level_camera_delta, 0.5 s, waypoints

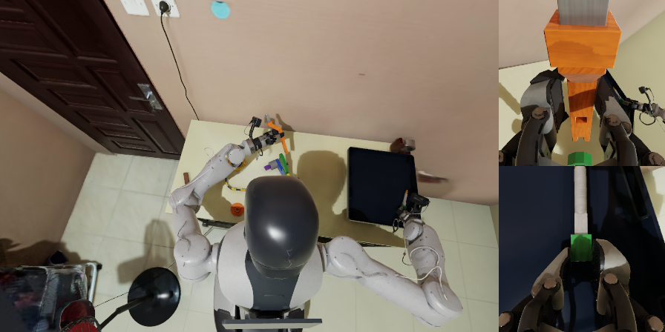R 775 1176 191, 32 76 57, 89 -3 -46, 20. L 143 998 531, 90 0 43, 30 -73 -62, 27. Camera 1227, -1 94 34, 100 1 0

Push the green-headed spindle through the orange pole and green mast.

R497453503499500500480 L503516480500500500473
